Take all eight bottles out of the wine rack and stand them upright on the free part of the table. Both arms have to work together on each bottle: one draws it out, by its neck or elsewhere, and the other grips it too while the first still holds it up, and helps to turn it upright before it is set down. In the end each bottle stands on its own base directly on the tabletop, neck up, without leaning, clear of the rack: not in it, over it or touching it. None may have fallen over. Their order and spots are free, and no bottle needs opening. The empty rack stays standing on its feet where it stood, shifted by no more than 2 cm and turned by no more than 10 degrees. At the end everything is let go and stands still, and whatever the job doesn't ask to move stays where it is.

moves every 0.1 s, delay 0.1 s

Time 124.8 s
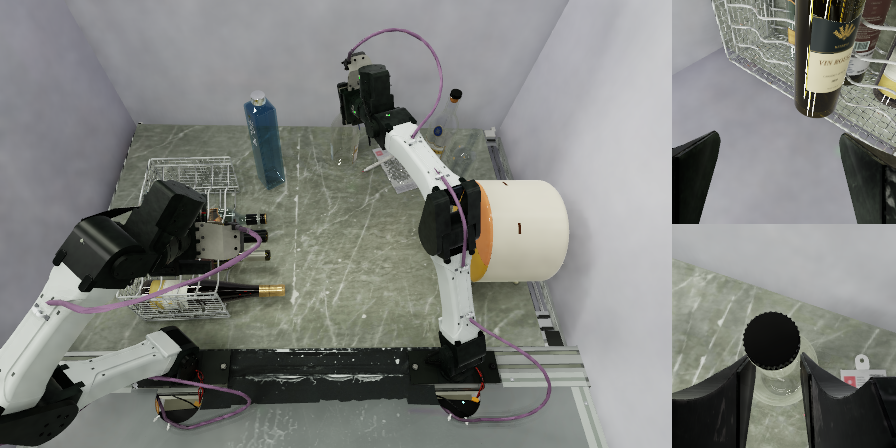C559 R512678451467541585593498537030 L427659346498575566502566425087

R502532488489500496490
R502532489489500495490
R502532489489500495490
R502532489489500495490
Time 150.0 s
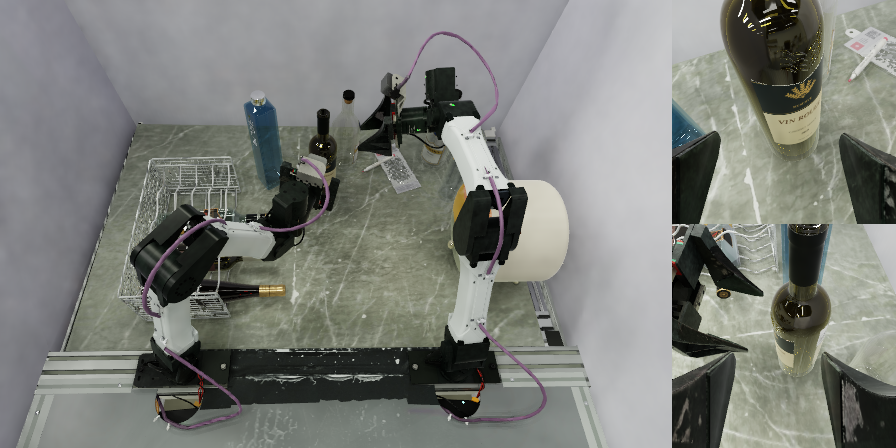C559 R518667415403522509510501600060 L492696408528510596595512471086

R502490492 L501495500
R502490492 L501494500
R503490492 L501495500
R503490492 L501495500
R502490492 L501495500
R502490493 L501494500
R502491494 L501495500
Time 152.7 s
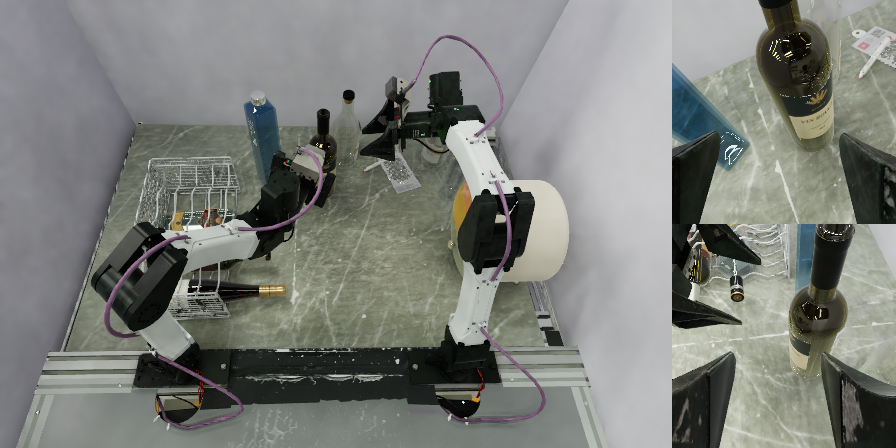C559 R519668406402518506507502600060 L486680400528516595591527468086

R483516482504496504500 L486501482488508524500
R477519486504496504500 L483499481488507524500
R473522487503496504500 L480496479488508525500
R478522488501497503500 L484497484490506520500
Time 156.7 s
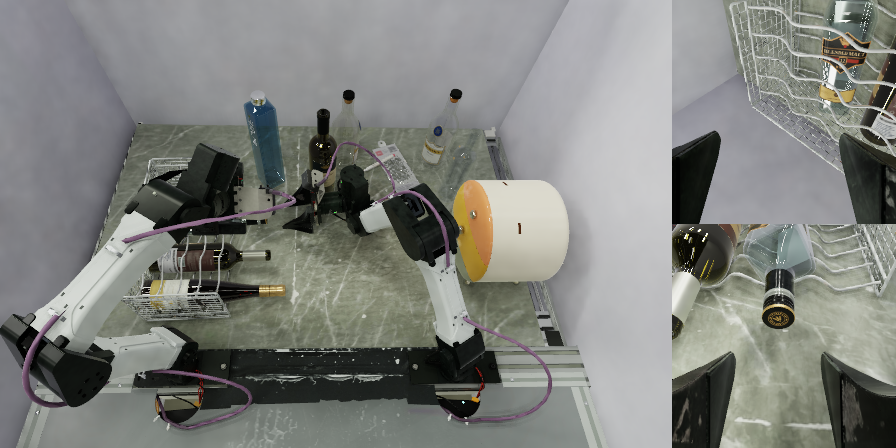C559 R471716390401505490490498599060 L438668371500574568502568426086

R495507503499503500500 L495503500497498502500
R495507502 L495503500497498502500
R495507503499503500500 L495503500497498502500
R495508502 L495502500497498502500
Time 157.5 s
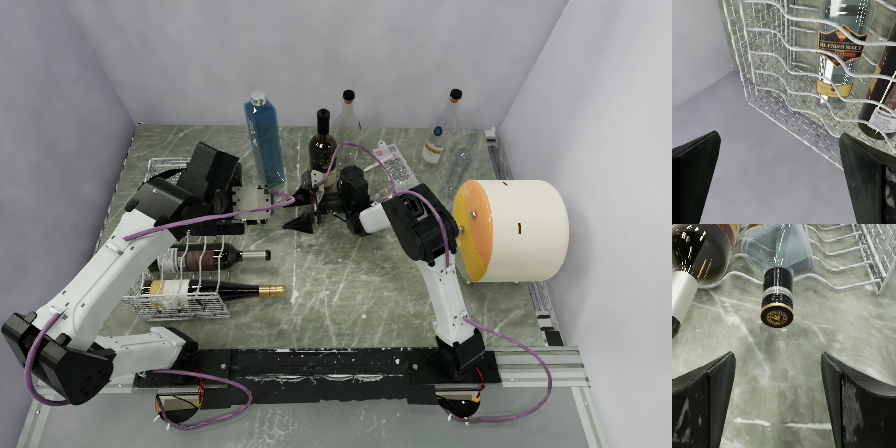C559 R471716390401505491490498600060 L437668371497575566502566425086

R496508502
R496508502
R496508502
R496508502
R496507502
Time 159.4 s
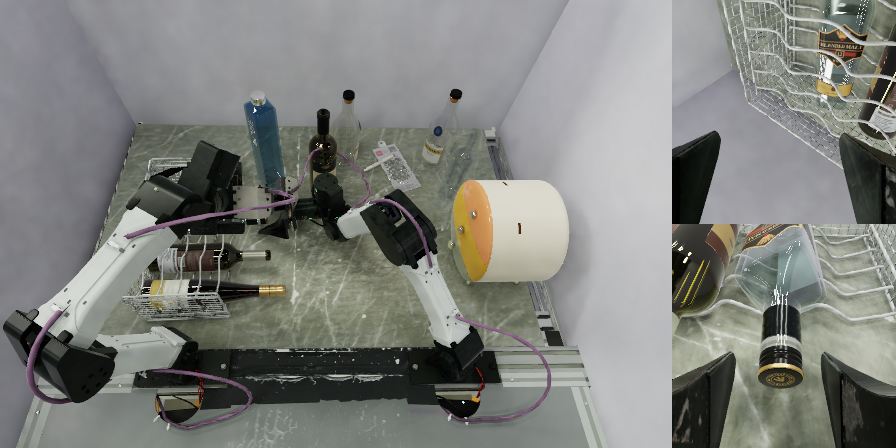C559 R454719389401503491490496599060 L437668371497576565502565424086

R490506500497501498460
R495508500497501498460
R499507501497501498460
R502506502497501498471
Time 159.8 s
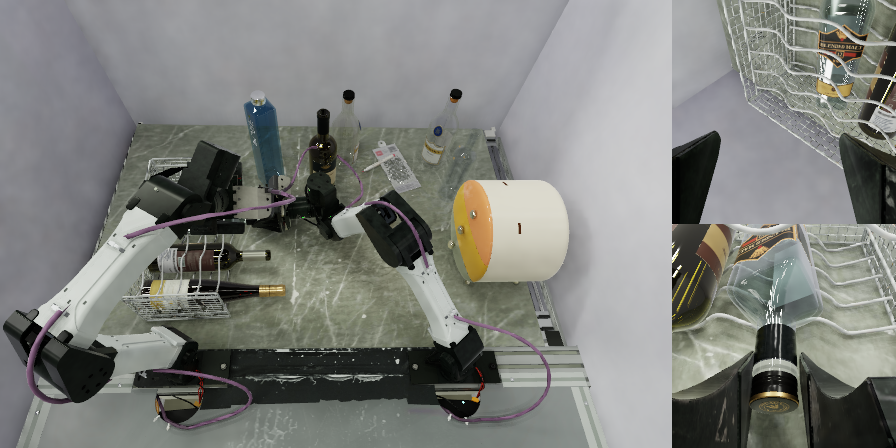C559 R451718389401503491490497599029 L437668371497576565502565424086

R502506502498501498471
R502506502498501498471
R504506502497501498490
R506506502498501498490
R507498502498501498490
R508490502498501498490
R514483501496502498490
R519477500495502499490
R529477500493502500490 L507513503497500499500
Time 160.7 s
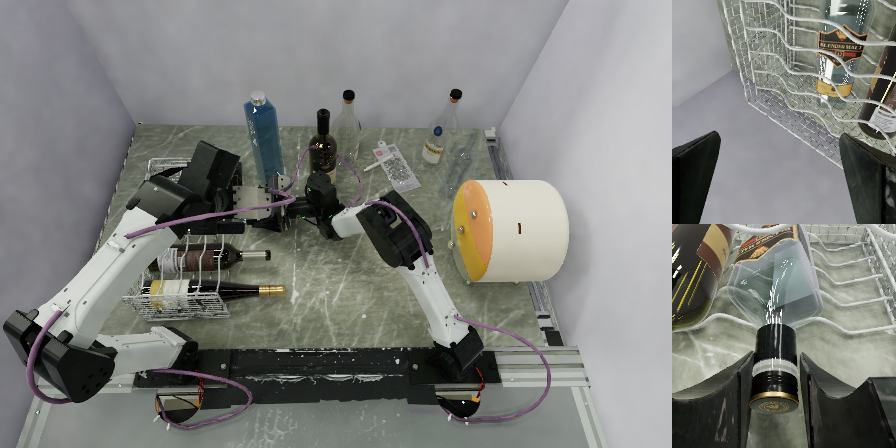C559 R452718388400504491491498600029 L437668371497576565502566424086

R535477501493502502490 L513526507494500498500
R538477502494501503490 L519537510491500498500
R539476502495501505490 L523545512489500496500
R538476502497501505490 L526550511487500494500
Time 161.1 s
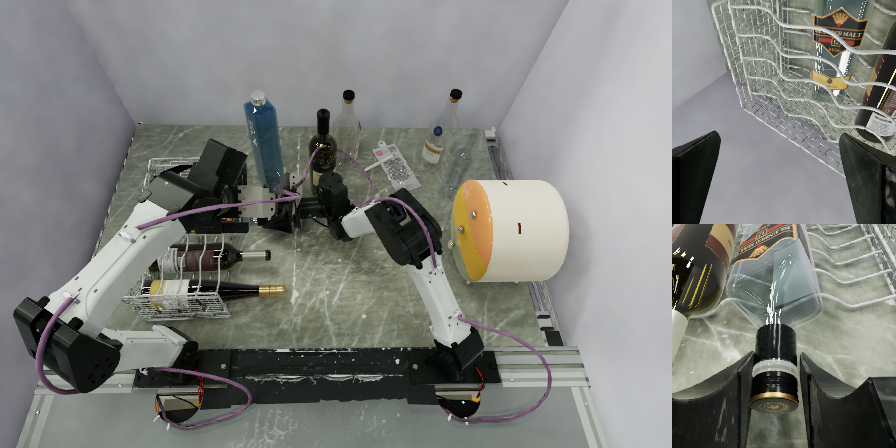C559 R461718388400504493494508599029 L439674374495579561501561421086

R537475501497501506490 L526551510487500493500
R536474501498501506490 L526552509486500493500
R536473502499501506490 L525552508485500493500
R534472502500501506490 L523549507485499493500
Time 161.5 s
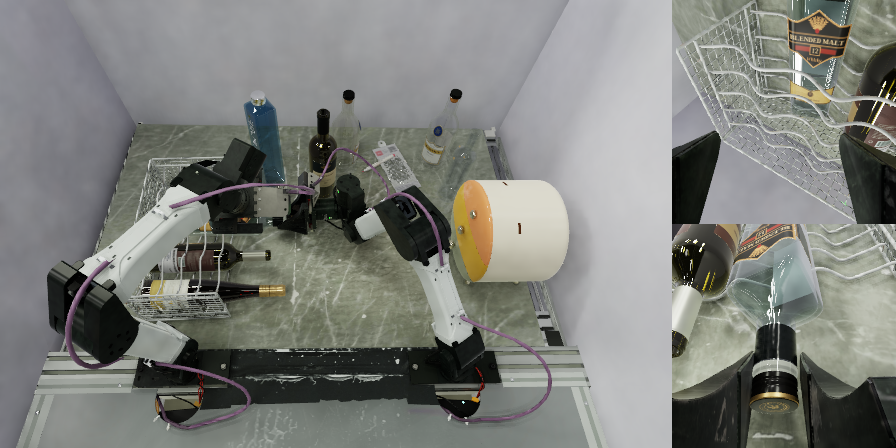C559 R470719388400502495495516599029 L445687378496587550502550413086

R527471502501501506490 L518538504489499493500
R520470503503501505490 L514530504492499493500
R514469503505501505490 L512522505496499493500
R511468503507501505490 L511522505496499494500
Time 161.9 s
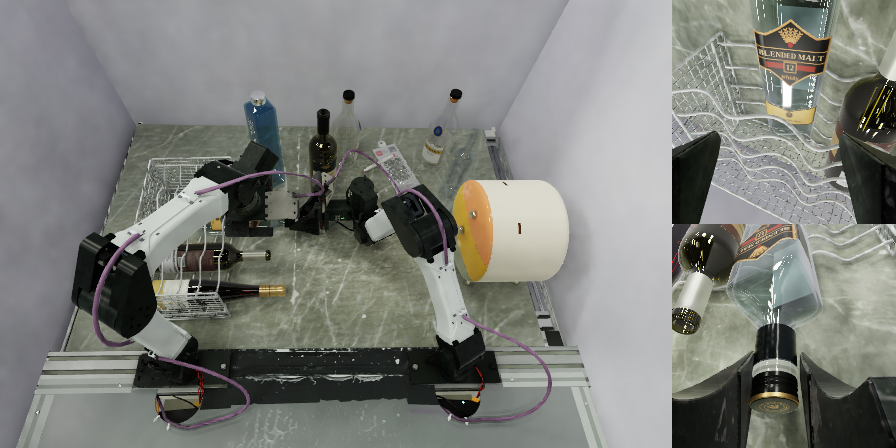C559 R476719388400501495495521598029 L448696380498591541503541409086

R511468503508501505490 L510523504495499495500
R511468504508501505490 L508522502495499495500
R510467504508501504490 L507519500496499495500
R510467504508501504490 L507516500497499495500
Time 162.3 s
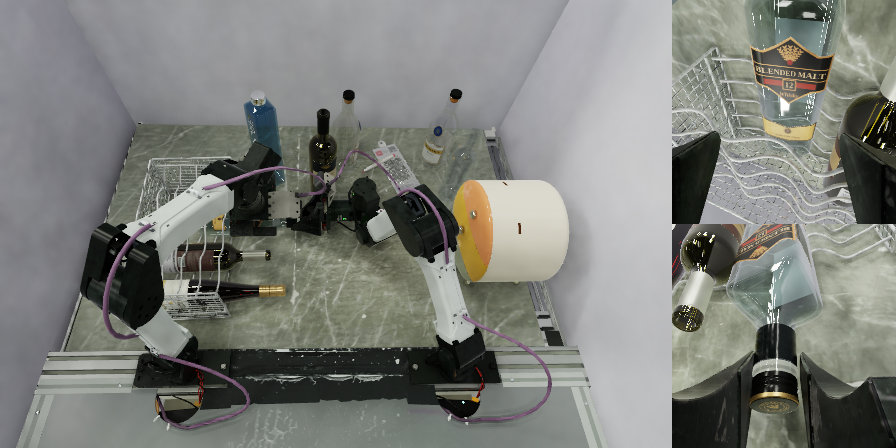C559 R477719388400500495496522597029 L449701382499592538504538408086

R510467504508501504490 L507516499497499496500
R510467504508501504490 L507519498496499496500
R509467504509500504490 L506519497495499497500
R508468504509500504490 L505516496496499497500
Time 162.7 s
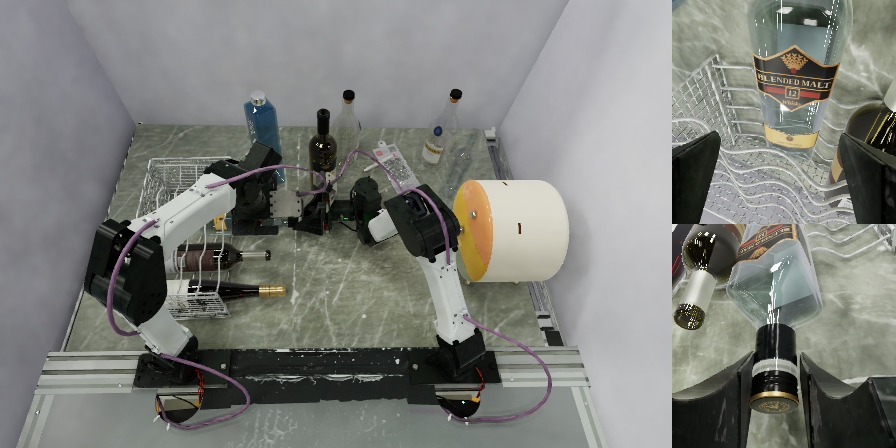C559 R478719388400500496496522597029 L450703384500593538505538408086

R507468504509500504490 L504513495496499497500
R507468503508501504490 L504510495497499497500
R507468503508501504490 L503510495497499497500
R507468503508501504490 L503510495497499497500
R506468504509500504490 L503510495497499497500
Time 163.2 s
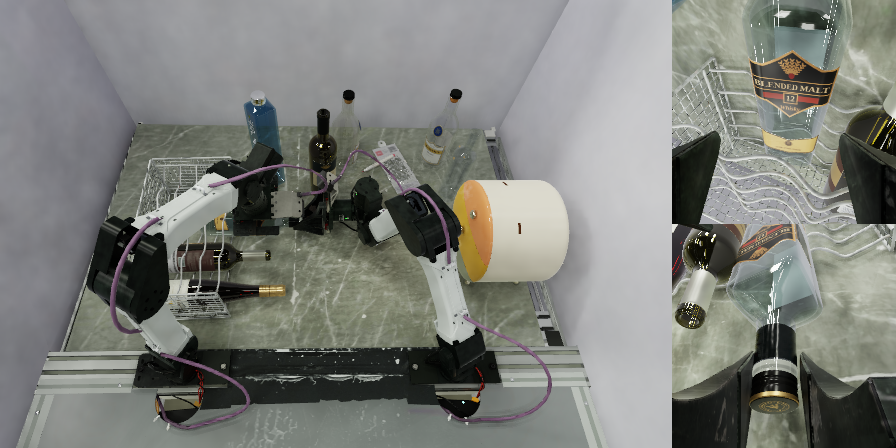C559 R478719388400500496496522597029 L450704384500593537505537407086

R506469504509500504490 L503510494497500497500
R505470504509500504490 L504510494497500497500
R503472503508500504490 L503510494497500497500
R503473503508500504490 L502509494497499498500
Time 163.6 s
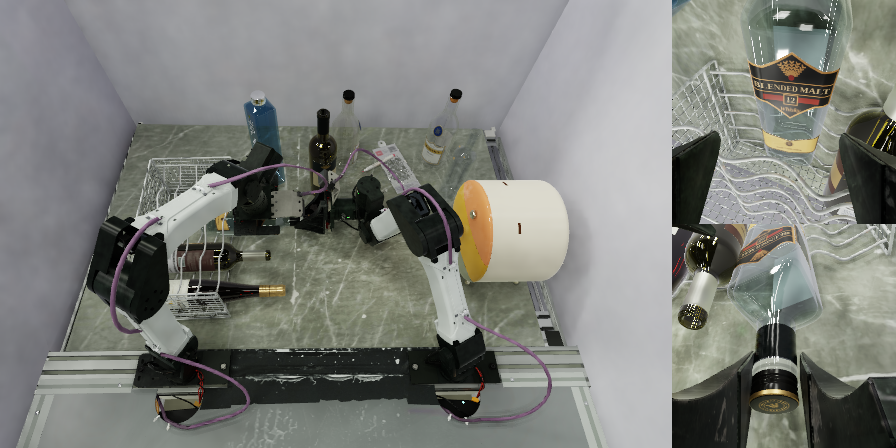C559 R479718388400500496496522598029 L451704384501593537505537407086

R503473503508500504490 L501509494497499499500
R503473503508500504490 L501509494497499499500
R503473503508500504490 L501509494497499499500
R503473503508500504490 L501509494497500499500
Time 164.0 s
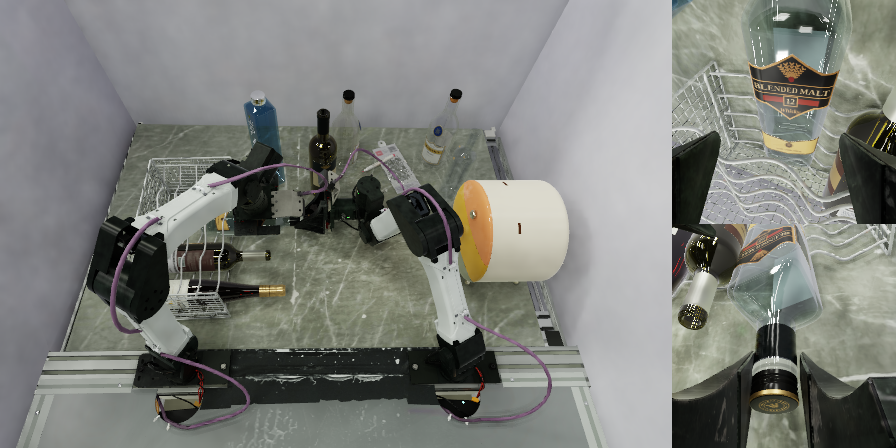C559 R479717388400500496496521598029 L451704384502593537506537407086

R503475502507500504490 L501509494497500499500
R502480502506500503490 L501509494497500499500
R500488501504500502490 L501509494497500499500
R500496500 L501509494497500499500
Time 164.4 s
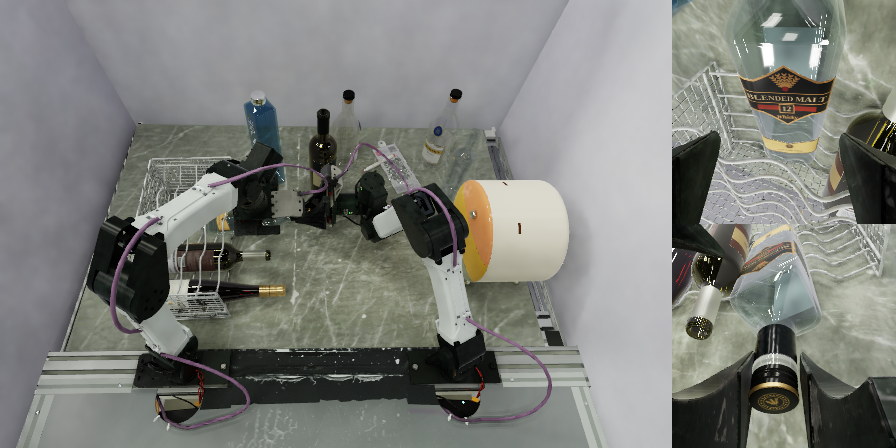C559 R480712389400498496496516599029 L451705384502593537506537407086

L501508494
L500506496
L500503498
hold
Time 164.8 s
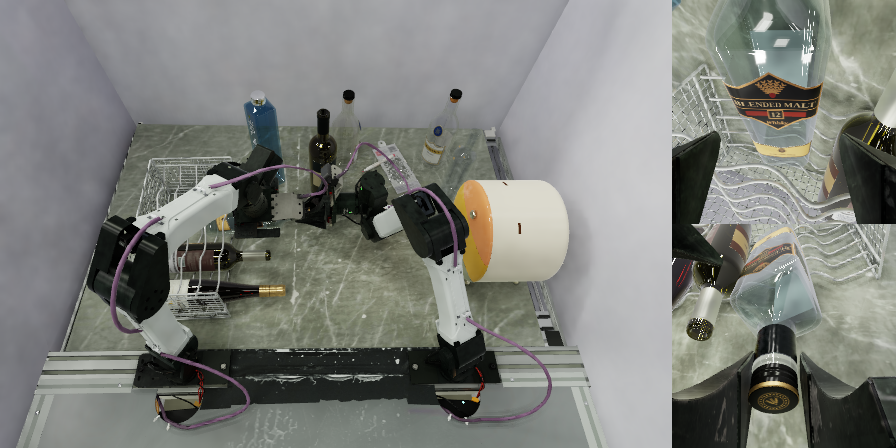C559 R480711389400497496496516599029 L451706383502594535506535407086

hold
hold
hold
hold
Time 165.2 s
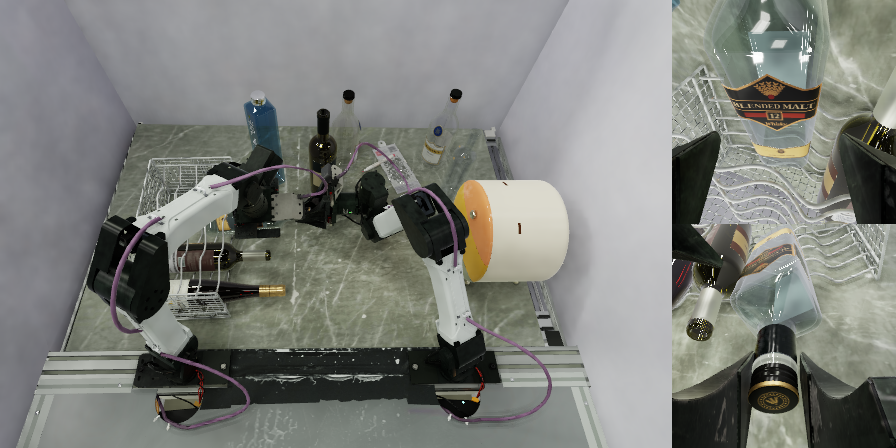C559 R480711389400497496496516599029 L451706383502594535506535406086

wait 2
L502513506500499497500
L505527513500498493500
L505527513500498493500
L506527514501499495500
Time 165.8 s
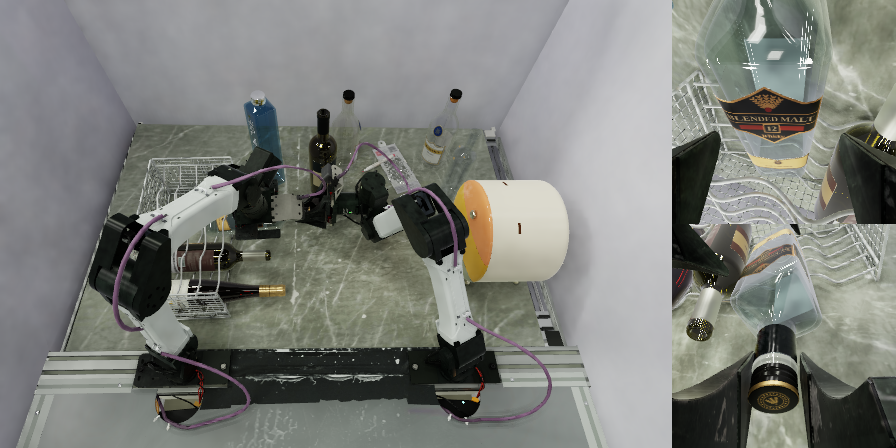C559 R480711389400497496496515599029 L450713384504594533509532406086

L509523516503500496500
L509519516504501497488
L507519513503500498488
L505511510502500499460
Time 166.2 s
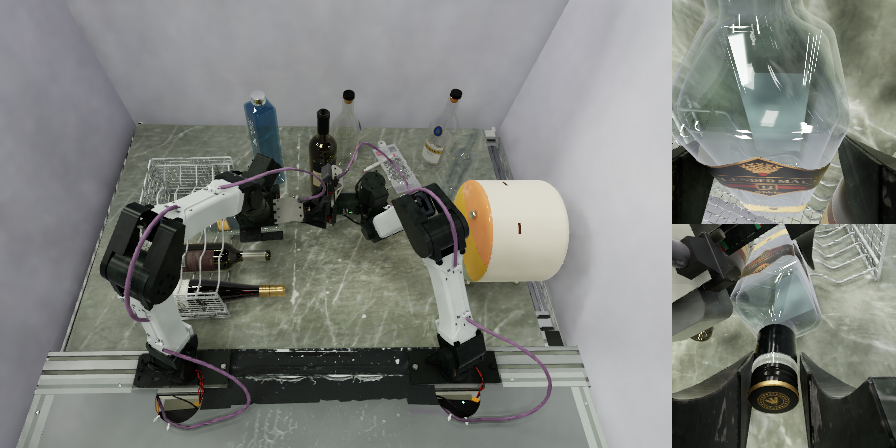C559 R480711389400497496496515599029 L452721387506594534510533406075

L504504507502500499460
L503500502500501499460
L503498500500501499460
R508496500 L511487502502501499460
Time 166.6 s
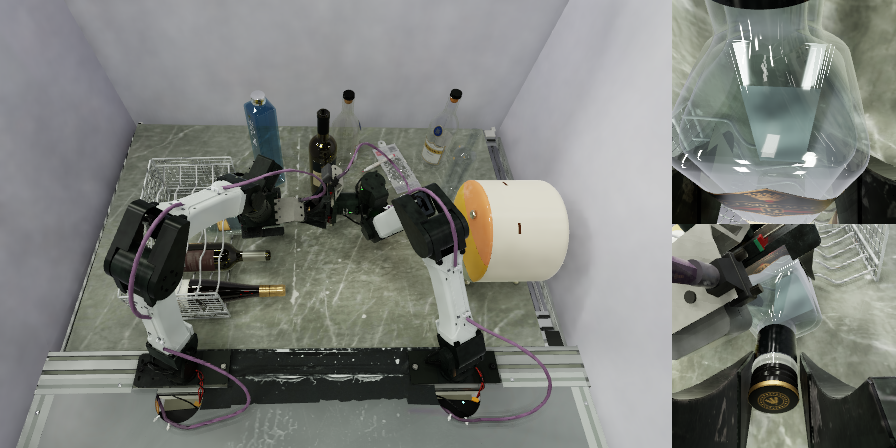C559 R480711389400497496496515599029 L452721388506593535511535407066

R516492500498500499490 L519475505503501499460
R529488499497500498490 L532469507504501497490
R539486500497500498490 L541464510505500496490
R542488500496500497490 L545463512506500495490
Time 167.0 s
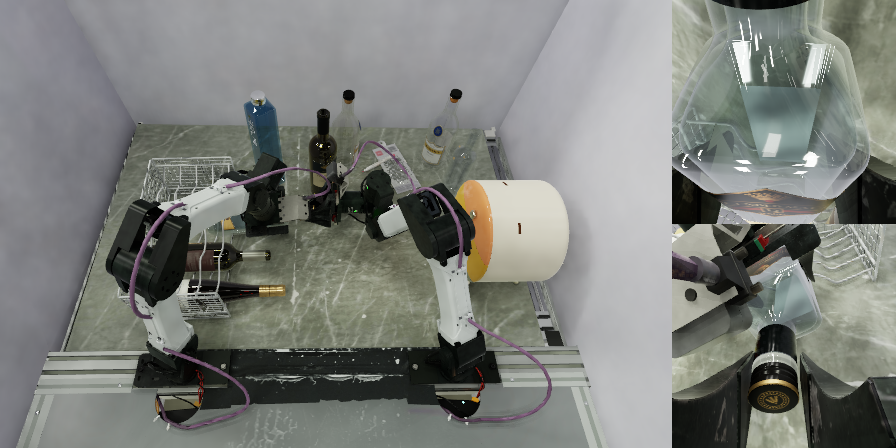C559 R485708389400497497496515599029 L457719389509593535512534407066

R539486497494500494490 L544461511507501491490
R536484493492500492490 L543458509507501486490
R531480492491501491490 L541454509507502482490
R528477492492502491490 L541450510508503479490
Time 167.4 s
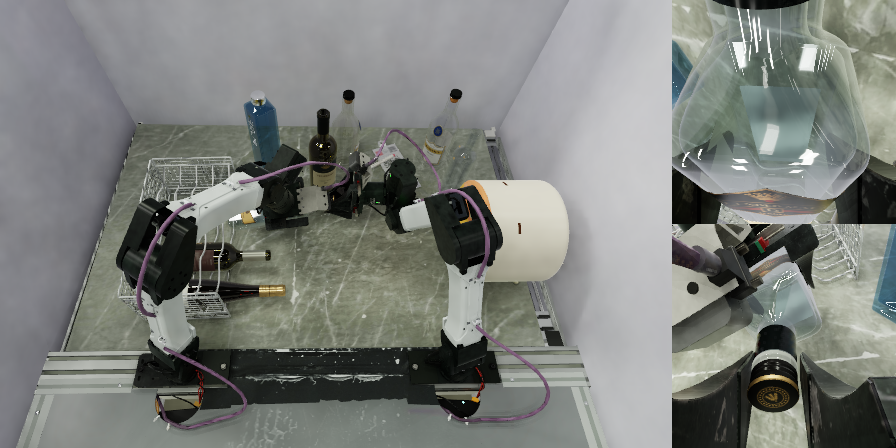C559 R497699390400499500500514599029 L470712390519591537514535407066

R524478491492501490490 L539448510509503478490
R521479489493500490490 L537446510510503477490
R519477490494500490490 L536445509510503476490
R518473491495500491490 L536443510510503474490
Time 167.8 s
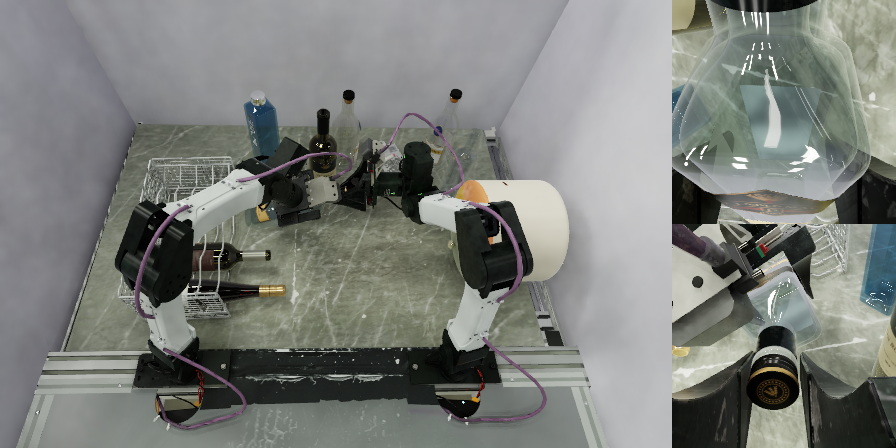C559 R505687389401509506507516598029 L481706390538586535518531407066

R517470491495500491490 L537441509510504472490
R516468490495500491490 L536440507510504471490
R514467489495501490490 L535441505509505469490
R512468488495501490490 L534443502509505468490
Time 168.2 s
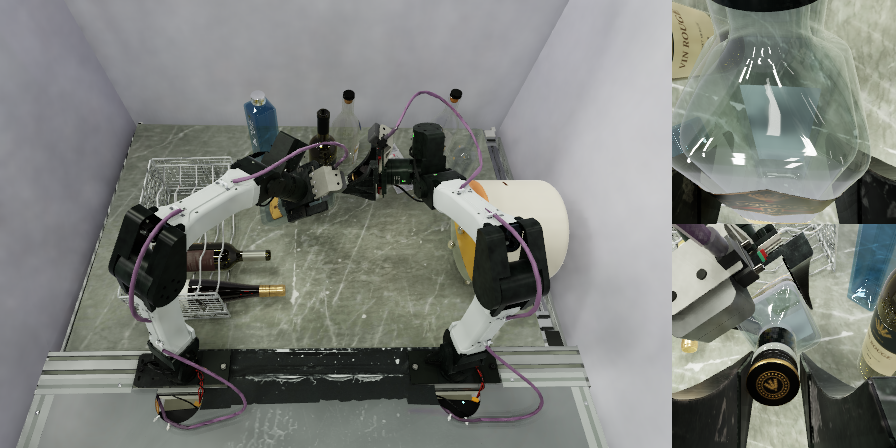C559 R509675388402517510512513598029 L490699390555575536523528407066

R509471486495501490490 L534446499508506467490
R507473486495501490490 L532447498507506468490
R505475487496501490490 L531448498507507468490
R503475488497501490490 L530448498508507467490
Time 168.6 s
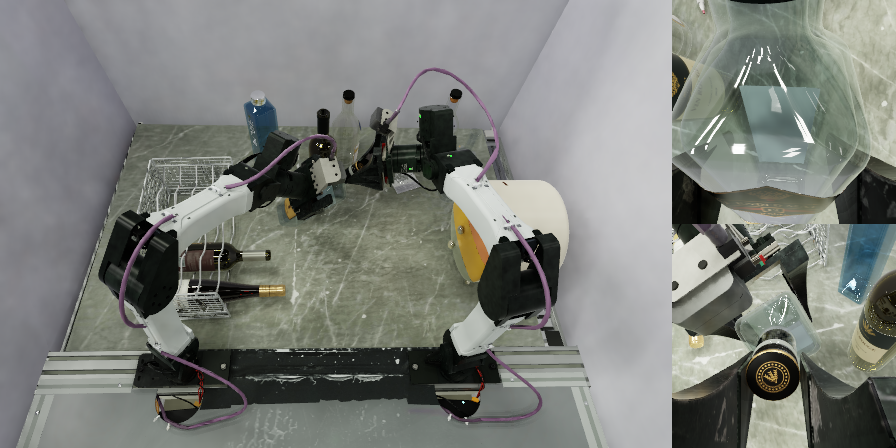C559 R511667387404525514517511598029 L497693389572561534526522406066

R502476487498501490490 L529448497508506467490
R501477487499501490490 L529447496508506467490
R501478488499500491490 L530446496509506466490
R501478488500500491490 L531445496509506465490
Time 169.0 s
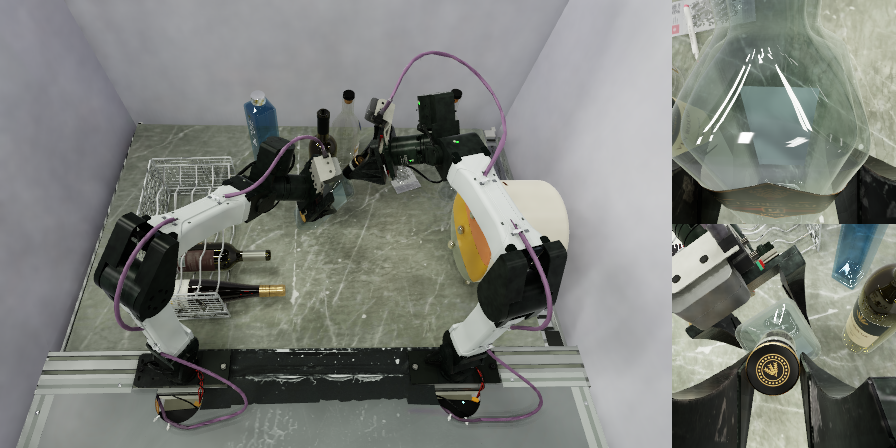C559 R512661385409536518523509597029 L504690387585542531527514405066

R503482489500500491490 L533447496509505465490
R505487490500499492490 L534450495508504467490
R505494492499499494490 L528456498507503473490
R506499494498498495490 L526460499507503477490
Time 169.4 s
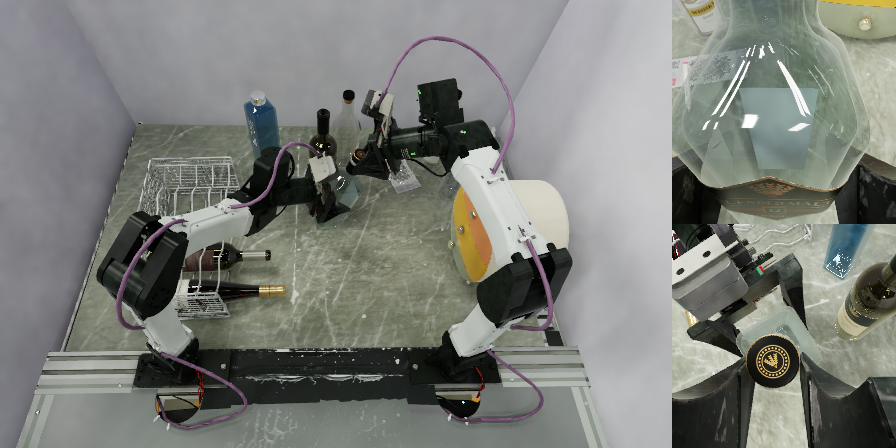C559 R514655383413545522527503596029 L513685384595517528527508404065

R506500495498497496490 L523461500507502480490
R506499495499497497490 L521459500507501481490
R505500495498496498490 L519460500507500483490
R504502495498496499490 L516462500507500484490
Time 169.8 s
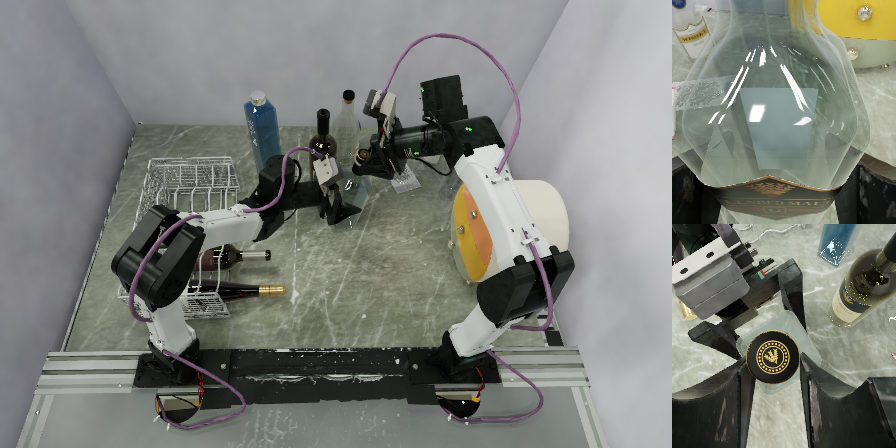C559 R516655383416548524528502596029 L518685384596508525525505403065

R503501495498496499490 L515461501507499485490
R503501495499496499490 L514460501508499485490
R503500495499496499490 L515459501508499485490
R502499495499495499490 L513458501508499485490
